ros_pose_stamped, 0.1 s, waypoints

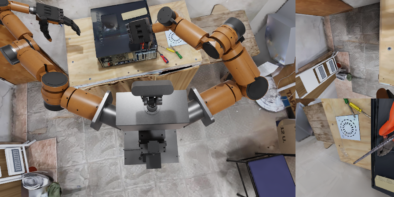R 451 23 241, 48 -44 -76, -62 -78 6, 6, tips -101 -80 143, -96 -110 137, -49 -94 128, -38 -90 42, -19 -109 35. L 473 591 260, -51 28 -81, 61 -54 -57, 151, tips -94 47 167, -181 206 117, -157 230 115, -36 90 44, -18 109 35. Camera -262 22 1280, 27 0 -96, -4 -100 -1
right_pose: {position: {x: 0.4505, y: 0.0228, z: 0.2415}, orientation: {x: 0.890, y: -0.298, z: 0.316, w: 0.139}}
right_gripper: {position: 0.0064}
right_thumb: {thumb_x: -0.1012, thumb_y: -0.0797, thumb_z: 0.1435}
right_index: {index_x: -0.0958, index_y: -0.1096, index_z: 0.1365}
right_middle: {middle_x: -0.0488, middle_y: -0.0944, middle_z: 0.1277}
right_ring: {ring_x: -0.0376, ring_y: -0.0905, ring_z: 0.0418}
right_little: {little_x: -0.0185, little_y: -0.1088, little_z: 0.0353}
left_pose: {position: {x: 0.4729, y: 0.5906, z: 0.2602}, orientation: {x: -0.860, y: -0.408, z: 0.179, w: 0.249}}
left_gripper: {position: 0.1510}
left_thumb: {thumb_x: -0.0941, thumb_y: 0.0467, thumb_z: 0.1666}
left_index: {index_x: -0.1814, index_y: 0.2063, index_z: 0.1171}
left_middle: {middle_x: -0.1575, middle_y: 0.2305, middle_z: 0.1148}
left_ring: {ring_x: -0.0364, ring_y: 0.0903, ring_z: 0.0437}
left_little: {little_x: -0.0183, little_y: 0.1093, little_z: 0.0354}

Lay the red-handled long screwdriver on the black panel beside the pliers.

right_pose: {position: {x: 0.4622, y: 0.0623, z: 0.2365}, orientation: {x: 0.875, y: -0.335, z: 0.316, w: 0.149}}
right_gripper: {position: 0.0059}
right_thumb: {thumb_x: -0.1013, thumb_y: -0.0795, thumb_z: 0.1436}
right_index: {index_x: -0.0959, index_y: -0.1100, index_z: 0.1371}
right_middle: {middle_x: -0.0486, middle_y: -0.0940, middle_z: 0.1274}
right_ring: {ring_x: -0.0376, ring_y: -0.0906, ring_z: 0.0422}
right_little: {little_x: -0.0190, little_y: -0.1092, little_z: 0.0346}
left_pose: {position: {x: 0.4725, y: 0.5912, z: 0.2612}, orientation: {x: -0.860, y: -0.408, z: 0.178, w: 0.249}}
left_thumb: {thumb_x: -0.0942, thumb_y: 0.0461, thumb_z: 0.1669}
left_index: {index_x: -0.1810, index_y: 0.2060, index_z: 0.1178}
left_middle: {middle_x: -0.1570, middle_y: 0.2302, middle_z: 0.1155}
left_ring: {ring_x: -0.0365, ring_y: 0.0904, ring_z: 0.0436}
left_little: {little_x: -0.0187, little_y: 0.1095, little_z: 0.0347}
